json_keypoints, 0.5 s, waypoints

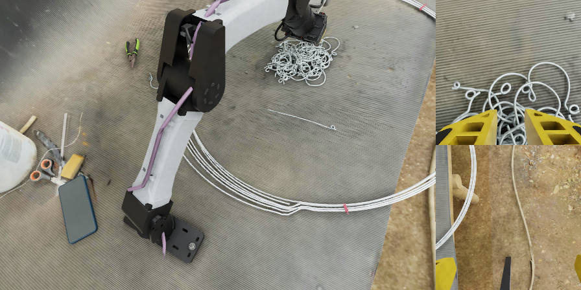R 276 -336 306, 46 0 -89, -1 -100 0, 94. L 608 175 53, 55 -8 -83, -13 -99 1, 21. Camera 53 14 568, 29 40 -87, 47 -85 -24
{"right": {"points": [220.9, -335.4, 412.9, 276.5, -278.7, 306.3, 275.0, -393.1, 306.1]}, "left": {"points": [541.5, 184.1, 152.3, 604.9, 154.2, 52.7, 610.3, 195.2, 52.4]}}

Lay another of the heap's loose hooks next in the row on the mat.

{"right": {"points": [220.8, -335.3, 413.0, 276.5, -278.5, 306.4, 275.0, -392.9, 306.1]}, "left": {"points": [541.1, 175.7, 111.2, 606.2, 147.6, 12.3, 610.9, 188.0, 12.2]}}
